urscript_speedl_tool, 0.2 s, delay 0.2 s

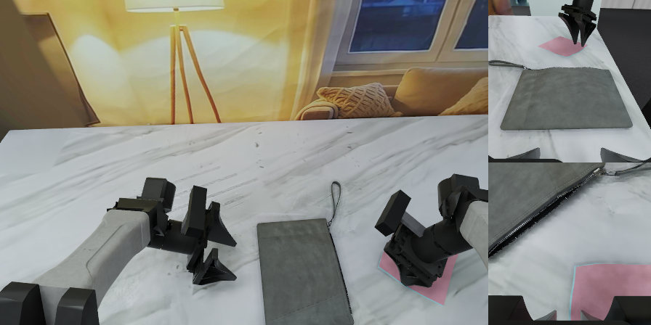R 320 654 330, -32 92 22, 59 1 81, 29. L -39 632 358, 92 38 1, 2 -2 -100, 74. Camera 696, -1 70 71, 100 2 0

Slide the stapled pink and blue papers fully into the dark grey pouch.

speedl(in_tool([-0.001, -0.002, 0.003, -0.01, 0.01, -0.01]), a=5) # right
rq_move(153) # right
speedl(in_tool([0.000, 0.000, 0.000, 0.00, 0.00, 0.00]), a=5) # left
rq_move(0) # left
